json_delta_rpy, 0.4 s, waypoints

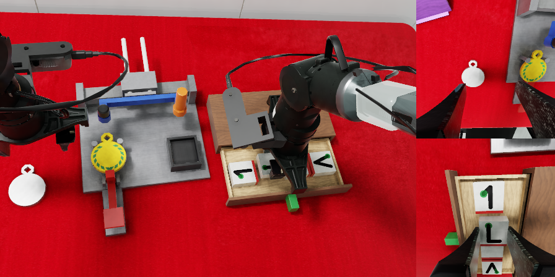R 300 -226 42, 0 0 -100, 100 5 0, 40. L 320 145 102, 7 0 -100, 7 -100 0, 74. Camera 4 4 690, 46 -17 -87, -11 -99 13

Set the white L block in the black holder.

{"right": {"position": {"x": -10.2, "y": 22.0, "z": 38.9}, "rotation": {"roll": 2.3, "pitch": 0.5, "yaw": -14.3}, "grip": 0.26}, "left": {"position": {"x": 0.1, "y": -0.2, "z": -0.1}}}
